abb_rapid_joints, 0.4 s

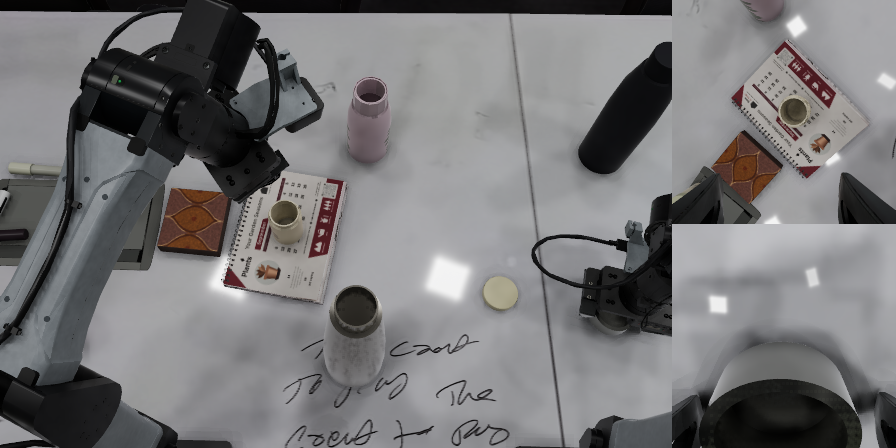R joints -17 89 45 -46 0 -3, 219 -354 17, -2 1 -100, -25 -97 0, 86. L joints -24 93 111 -84 3 31, 316 140 297, 35 -21 -91, -80 -58 -17, 58. Camera -47 33 900, 42 2 -91, 2 -100 -1
T_ROB_R: MoveAbsJ [-16.8,89.3,44.5,-46.3,0.0,-2.5], vmax, fine, tool0;
T_ROB_R: g_MoveTo 85.8;
T_ROB_L: MoveAbsJ [-24.0,93.3,110.7,-83.6,2.7,31.4], vmax, fine, tool0;
T_ROB_L: g_MoveTo 58.1;

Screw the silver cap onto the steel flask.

T_ROB_R: MoveAbsJ [-16.7,89.7,44.9,-46.0,0.0,-2.0], vmax, fine, tool0;
T_ROB_R: g_MoveTo 26.7;
T_ROB_L: g_MoveTo 58.3;
